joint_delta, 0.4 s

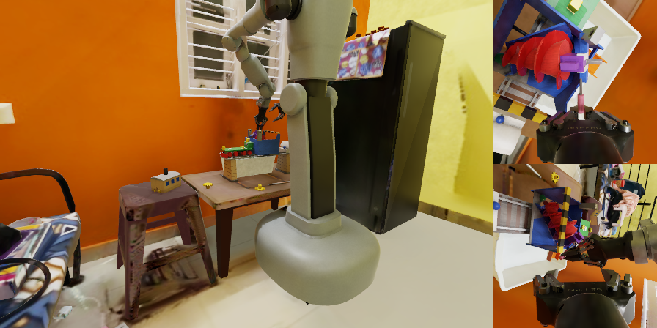R joints 16 47 -109 68 -53 28 47, 473 -152 380, 5 85 -52, -13 52 84, 79. L joints -11 -85 100 -79 71 -33 34, 483 -49 273, 33 -5 -94, 82 50 26, 11. Camera -814 885 450, 81 -53 -25, -54 -84 1

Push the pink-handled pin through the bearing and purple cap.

R499501501499499500501501 L498506499490491499514489
